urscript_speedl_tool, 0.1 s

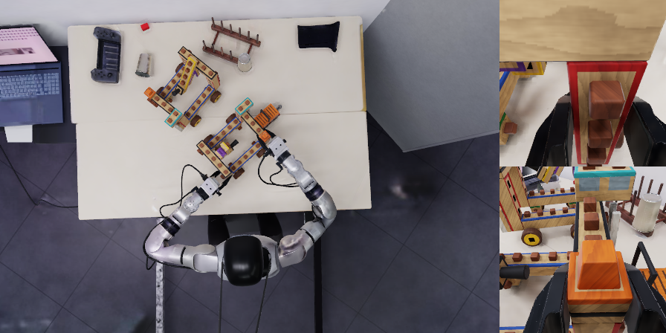R 47 1323 177, -65 27 72, 74 0 67, 31. L -86 1381 37, 72 28 64, 67 0 -75, 31. Camera 1505, 0 100 5, 100 0 0

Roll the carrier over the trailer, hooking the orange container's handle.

speedl(in_tool([-0.002, 0.024, 0.003, 0.00, 0.00, 0.00]), a=5) # right
rq_move(255) # right
speedl(in_tool([0.002, 0.002, 0.026, 0.00, 0.00, 0.00]), a=5) # left
rq_move(255) # left
